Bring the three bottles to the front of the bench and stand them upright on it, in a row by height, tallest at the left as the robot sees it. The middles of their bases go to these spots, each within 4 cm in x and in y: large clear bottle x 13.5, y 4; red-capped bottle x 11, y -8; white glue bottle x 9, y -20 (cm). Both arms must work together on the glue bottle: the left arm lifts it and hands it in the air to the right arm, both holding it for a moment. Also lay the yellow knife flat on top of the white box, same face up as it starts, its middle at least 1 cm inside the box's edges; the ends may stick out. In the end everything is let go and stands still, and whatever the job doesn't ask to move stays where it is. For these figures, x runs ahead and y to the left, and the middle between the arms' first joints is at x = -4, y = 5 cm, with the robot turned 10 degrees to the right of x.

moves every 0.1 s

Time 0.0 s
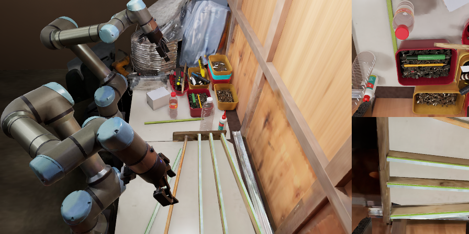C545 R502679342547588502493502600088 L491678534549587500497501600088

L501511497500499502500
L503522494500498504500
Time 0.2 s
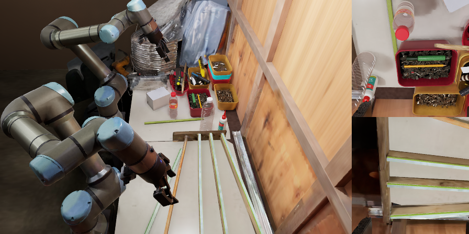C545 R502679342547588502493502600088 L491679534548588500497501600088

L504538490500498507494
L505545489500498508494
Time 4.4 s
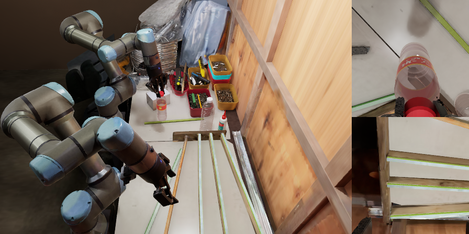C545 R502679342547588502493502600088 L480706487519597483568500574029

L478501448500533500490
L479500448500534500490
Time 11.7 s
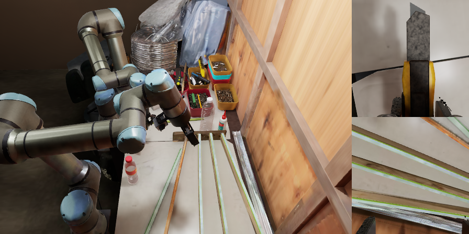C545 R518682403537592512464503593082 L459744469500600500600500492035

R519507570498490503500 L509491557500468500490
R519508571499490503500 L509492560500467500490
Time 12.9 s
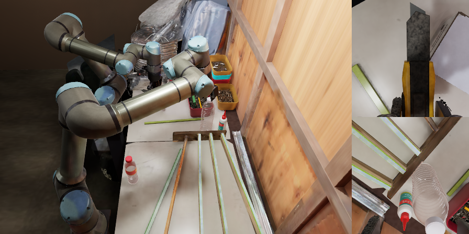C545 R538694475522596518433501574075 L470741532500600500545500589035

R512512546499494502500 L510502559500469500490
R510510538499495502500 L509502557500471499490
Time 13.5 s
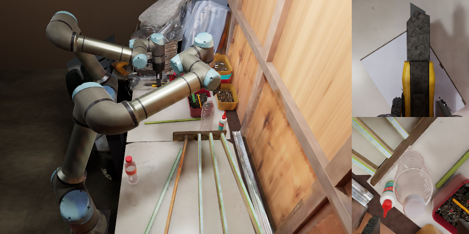C545 R542698489518597518428500570075 L474742557500600500500500600035

hold
hold
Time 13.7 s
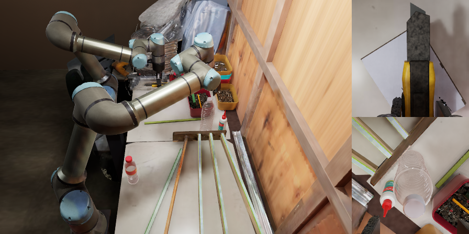C545 R542698490518597519428500570075 L474742557500600500500500600035

hold
hold
R503509502500500500492 L499512499
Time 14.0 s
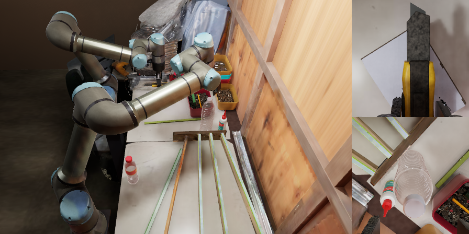C545 R542698489518597519428500570075 L474742557500600500500500600035

R505518504500500500492 L499524498
R507531507500500500486 L499533497
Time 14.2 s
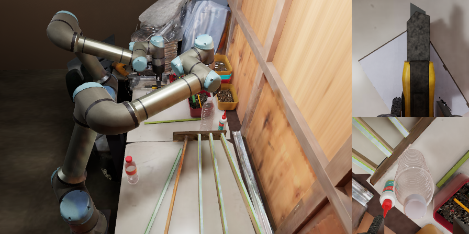C545 R543701490518596519428500570067 L474747557500600500500500600035

R508537508500500500494 L500531498
R506536507500500500490 L500525499
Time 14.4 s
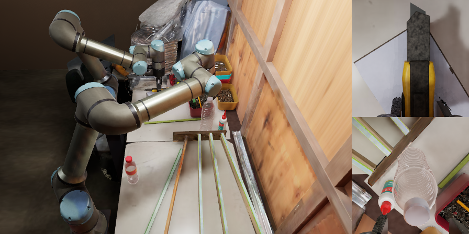C545 R544708492519596519428500569061 L474752557500600500500500600035

R504532505500500501495 L500520500
R502525502499500501493 L499512500
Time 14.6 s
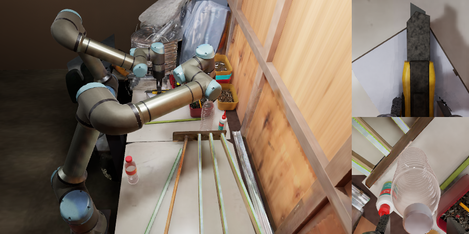C545 R545713492518596519428500569057 L474755557500600500500500600035

R501520502 L499508500
R501511500500500500460 L500503500500500500528
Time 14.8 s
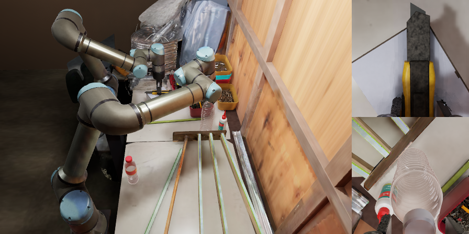C545 R545716492518597519428500569054 L474757557500600500500500600035

R500506501500500500460 L500502500500500500528
R500502500500500500460 L500501500500500500528
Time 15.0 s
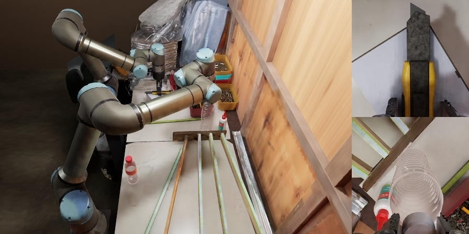C545 R545717492518597519428500569034 L474757557500600500500500600048

R500500500500500500463 L500501500500500500520
R500501500500500500471 L500500500500500500508
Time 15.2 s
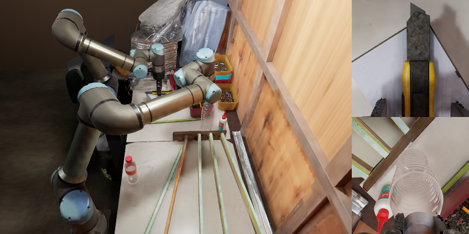C545 R545717492518597519428500569029 L474757557500600500500500600063

R500500500500500500471
R500500500500500500471
hold
R499487502 L500487500
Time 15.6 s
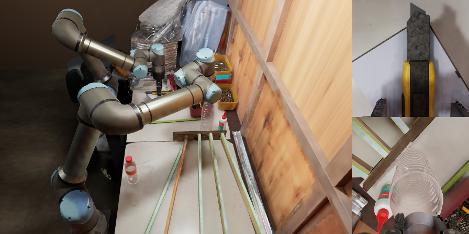C545 R545716492518597519428500569029 L474757557500600500500500600062

R498473504 L501474499
R498452506 L512459494499504499500
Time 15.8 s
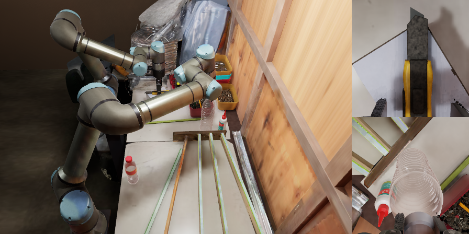C545 R545710493518597519428500569029 L474751556500600500500500600062

R497443506 L520455489498508498500
R494434503 L538460479495519496500
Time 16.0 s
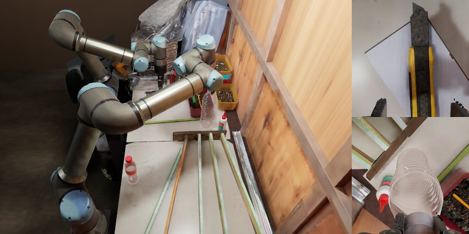C545 R545702494518596519428500569029 L477745555500600499504501600062

R491432499 L548469473494526494500
R473443487499496500490 L557480468492532493500
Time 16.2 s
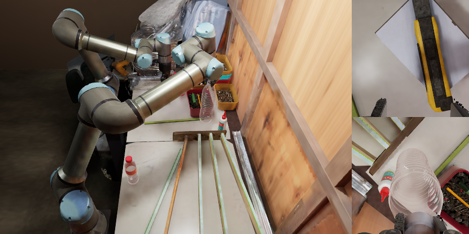C545 R542687493518596519428500569029 L488738549504600493524505597062

R457458476499491500490 L557484468492531492500
R440482465499486500490 L560488467492531493500
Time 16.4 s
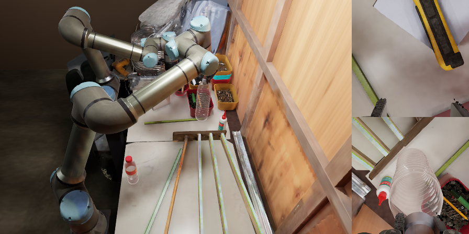C545 R536682490517597519425500566029 L495736544506599489539508592062

R436494462500485500490 L562488465493531493500
R434506460500485500490 L564489464493530493500
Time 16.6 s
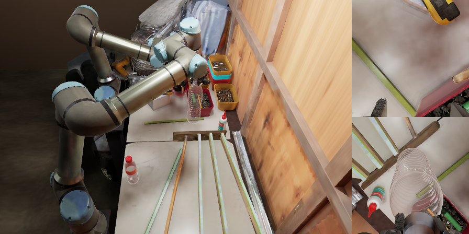C545 R522680482515597521418500557029 L509733536508598481560510579062

R434504460501485500490 L564491464493528493500
R434505461500485500490 L564493464493528494505
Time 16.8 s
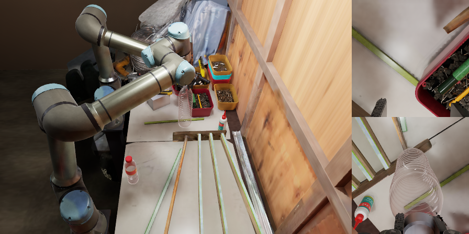C545 R509681475512597523413500548029 L521732530508597475573511567062

R434505462500485500490 L563494465493530494505
R435505464500485500490 L562495464492531493505
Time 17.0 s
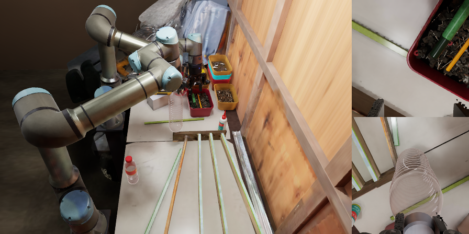C545 R497682468510597523408500540029 L532730523507595470585511551067

R434505465500485500490 L563497464492531493500
R434506465500485500490 L564499463492531493500
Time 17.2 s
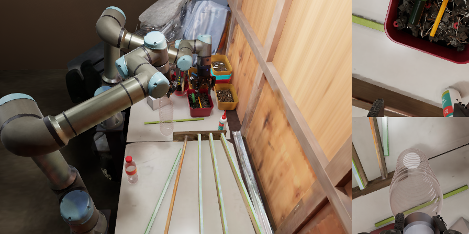C545 R489682463509597524406500533029 L541730518505594465592509538067

R433506465500486500490 L564500464492531493500
R434510465500486500490 L559502467493528494500
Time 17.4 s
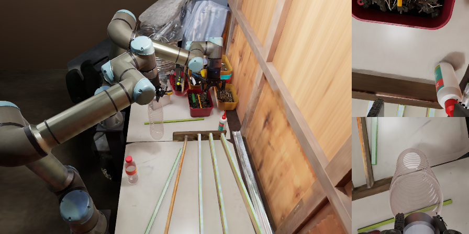C545 R473684455506597525403500523029 L555730510501591459599506514067

R435514466500486500490 L554502469494525495500
R440529468500487500490 L543503476495520496500
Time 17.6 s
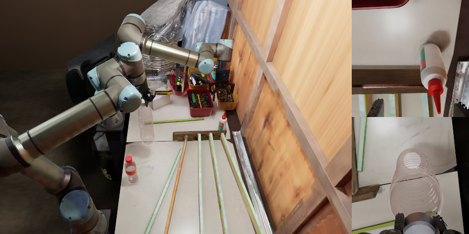C545 R462687449504597526401500514029 L564730504497590456600503499067

R445539471500488500490 L535502480496516496500
R461551480500493500490 L518502490498509498500
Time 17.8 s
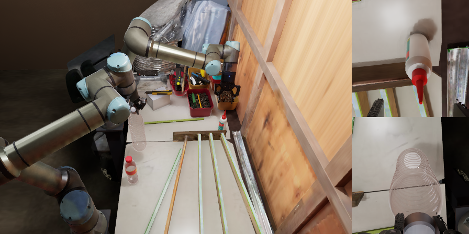C545 R454693445502597526400500508029 L569731502495589454600501491067

R474554487 L508501495499504499500
R487549493
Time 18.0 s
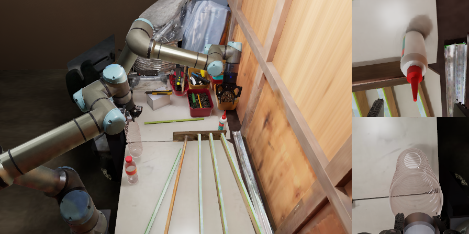C545 R448705442502597526400500506029 L571731500494588454599500488067

R490540495
R495528498
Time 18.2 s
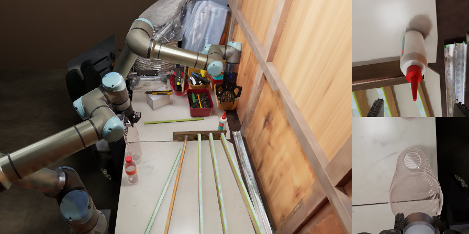C545 R446711441502597526400500506029 L571731500494588453599500488067

R497522499
R500513500
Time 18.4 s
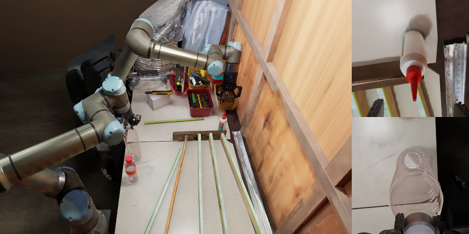C545 R446715441502597526400500506029 L571731500494588453599500488067

R500508500
R500503500
